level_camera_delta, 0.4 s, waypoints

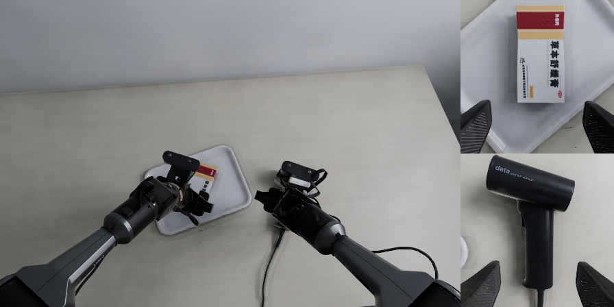R 140 812 244, 14 94 31, 93 -1 -36, 66. L -111 808 270, 12 93 34, 94 0 -35, 79. Camera 918, 0 90 43, 100 1 0

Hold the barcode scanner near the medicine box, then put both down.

done
